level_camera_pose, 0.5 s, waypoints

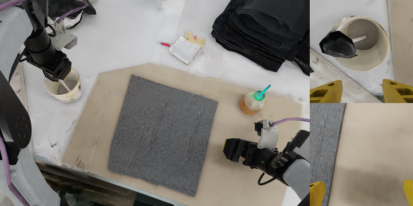R 255 714 166, -28 81 52, 93 37 -7, 88. L -288 605 364, -11 99 5, 88 12 -46, 45. Camera 777, 0 92 40, 100 0 0
R564678291472581552593537493088 L428651341489599505588512454045

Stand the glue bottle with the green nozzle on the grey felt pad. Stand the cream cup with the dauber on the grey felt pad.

R577678303486549586599514508094 L430652340490599504588511454045
